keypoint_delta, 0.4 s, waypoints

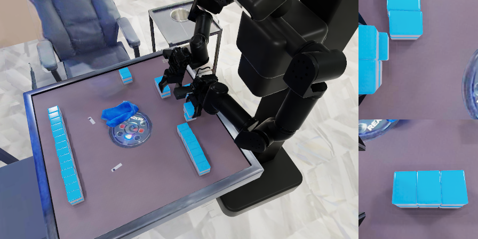R -56 1019 890, -27 96 -11, 89 29 35, 76. L 57 1036 774, -26 97 -4, -34 -5 94, 73. Camera 1116, 0 82 57, 100 0 0

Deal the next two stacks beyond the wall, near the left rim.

R500500500504502502496499499 L500482495503496493490500524
